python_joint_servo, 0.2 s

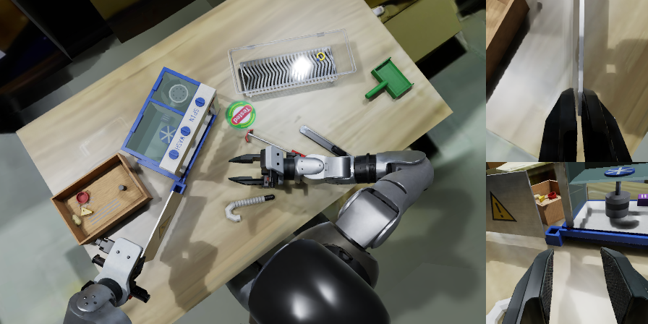R joints 10 -54 31 -27 42 -16 3, 231 -78 80, 76 64 -10, 62 -77 -15, 35. L joints -53 85 -32 -18 -30 50 -75, 252 179 117, 9 -42 -90, -96 -28 4, 3. Camera 149 -13 835, 10 -12 -99, -76 -65 0
right.servo_j([0.178, -0.938, 0.540, -0.464, 0.728, -0.284, 0.047])
right.gripper.move(0.035)
left.servo_j([-0.925, 1.483, -0.561, -0.311, -0.519, 0.871, -1.311])
left.gripper.move(0.003)

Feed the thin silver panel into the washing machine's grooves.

right.servo_j([0.164, -0.934, 0.539, -0.466, 0.737, -0.278, 0.049])
right.gripper.move(0.036)
left.servo_j([-0.946, 1.488, -0.542, -0.310, -0.514, 0.871, -1.299])
left.gripper.move(0.000)
